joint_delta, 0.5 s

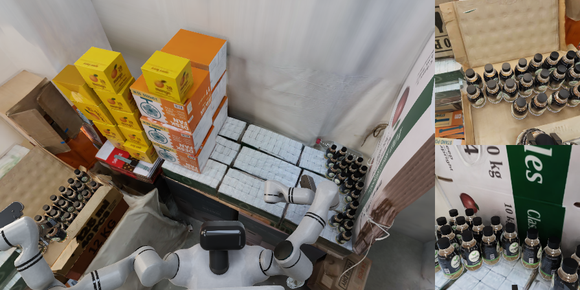R joints 61 61 -152 -112 62 119 156, 276 -474 138, 8 -82 -57, -100 -9 0, 62. L joints 51 -31 19 73 82 104 -196, 135 626 330, 29 31 -90, 75 -67 1, 25. Camera -141 -12 1303, 54 1 -84, -3 -100 -2

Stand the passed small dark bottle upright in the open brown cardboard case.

R516473455544582469557501 L486544571391513474505475
